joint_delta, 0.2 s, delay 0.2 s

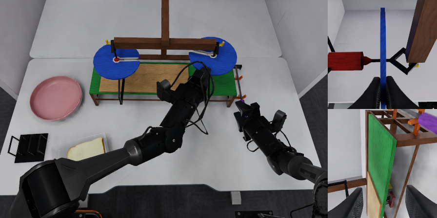R joints -9 90 -21 -37 -48 105, 366 -270 149, 89 30 -34, -33 -10 -94, 46. L joints -56 109 -80 -50 -37 -45, 383 -120 339, 86 -51 1, -1 0 100, 5. Camera 13 6 849, 45 -2 -89, -1 -100 2

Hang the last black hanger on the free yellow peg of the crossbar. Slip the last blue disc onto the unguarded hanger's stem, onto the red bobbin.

R500500500500500500501 L500517526541478449495
